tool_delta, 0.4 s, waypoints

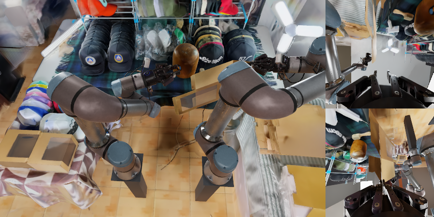R 402 779 741, -93 25 27, -28 -1 -96, 3. L 51 782 715, 95 -8 30, -30 3 95, 36. Camera 1198, -2 85 53, 100 2 0

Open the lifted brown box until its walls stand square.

R500499501500497501497 L542458537500500500499
